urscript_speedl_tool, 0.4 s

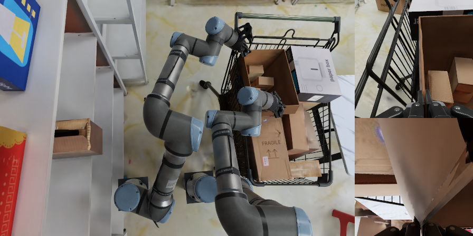R 558 944 324, 80 59 7, -9 1 100, 5. L 422 954 629, 74 67 6, 9 -2 -100, 5. Camera 1863, 5 96 26, 100 -5 0

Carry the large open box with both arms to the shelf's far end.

speedl(in_tool([-0.046, -0.002, -0.032, 0.00, 0.00, 0.00]), a=5) # right
rq_move(255) # right
speedl(in_tool([0.043, 0.003, -0.038, 0.00, 0.00, 0.00]), a=5) # left
rq_move(255) # left
